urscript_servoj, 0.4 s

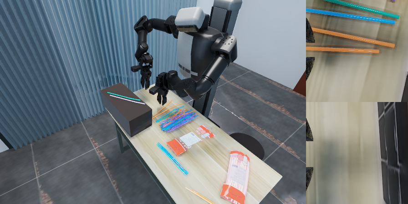R joints -67 -81 95 -132 -132 28 -60, 269 -266 127, 12 0 -99, 1 -100 0, 39. L joints -65 11 -110 -111 151 -35 77, 227 -79 63, 0 0 -100, 26 -97 0, 21. Camera 892 769 997, -43 -63 -65, -83 56 0
servoj([-1.1657, -1.4156, 1.6560, -2.3125, -2.3072, 0.4860, -1.0513]) # right
rq_move(147) # right
servoj([-1.1337, 0.1955, -1.9207, -1.9350, 2.6277, -0.6087, 1.3422]) # left
rq_move(198) # left

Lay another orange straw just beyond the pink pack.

rq_move(143) # right
servoj([-1.1542, 0.1819, -1.9528, -1.9197, 2.6708, -0.6064, 1.2966]) # left
rq_move(196) # left
